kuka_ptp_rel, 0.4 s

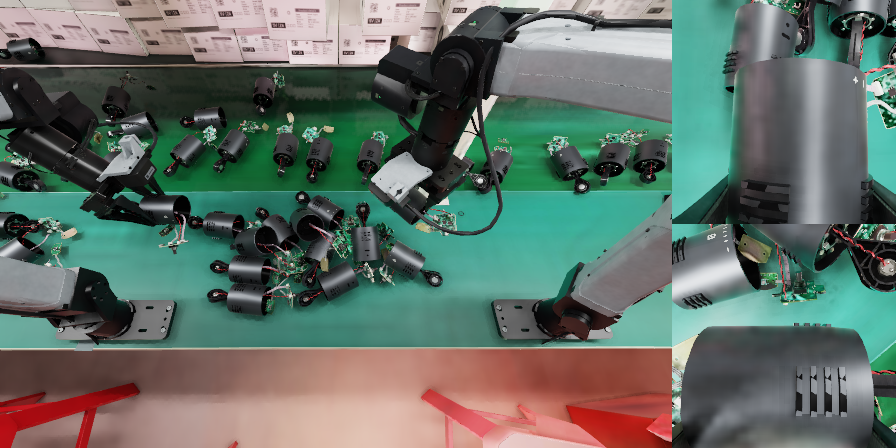R joints 51 102 89 -78 -2 -79, 196 -145 145, -5 0 -100, 76 65 -4, 66. L joints 8 84 54 -76 32 101, 184 333 110, -17 -56 -81, -98 3 19, 54. Camera -84 -5 560, 46 0 -89, 0 -100 0

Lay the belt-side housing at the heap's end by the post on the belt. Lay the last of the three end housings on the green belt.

R: PTP_REL {A1 -0.05, A2 0.10, A3 -0.04, A4 0.03, A5 0.07, A6 -0.02}
R: GRIP(61.1)
L: PTP_REL {A1 -0.05, A2 -0.14, A3 0.01, A4 0.07, A5 -0.16, A6 -0.17}
L: GRIP(48.4)
